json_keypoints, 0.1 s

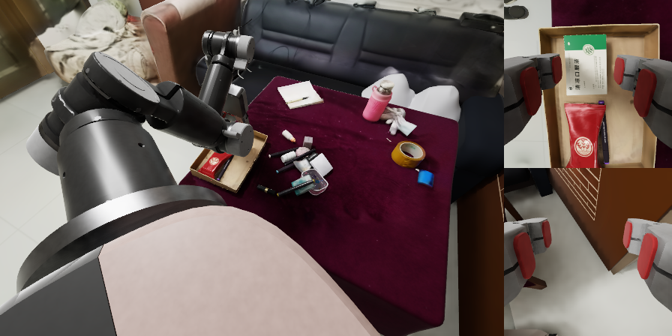R 538 -417 41, 75 -1 -66, -1 -100 1, 106. L 374 727 84, 21 16 -96, 47 -88 -5, 78. Base. Head 58 52. Camera 42 66 776, 33 52 -79, 85 -53 0
{"right": {"points": [448.0, -415.7, 119.9, 538.7, -354.4, 40.0, 537.3, -480.4, 41.1]}, "left": {"points": [349.3, 707.5, 199.4, 396.9, 683.7, 81.2, 351.0, 770.5, 86.1]}, "base": [0.0, 0.0, 0.000], "head": [1.012, 0.905]}

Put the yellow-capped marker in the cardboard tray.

{"right": {"points": [448.0, -415.5, 119.8, 538.8, -354.3, 39.9, 537.3, -480.3, 41.1]}, "left": {"points": [350.7, 698.3, 220.4, 392.4, 667.0, 101.7, 359.1, 759.5, 106.3]}, "head": [1.011, 0.906]}
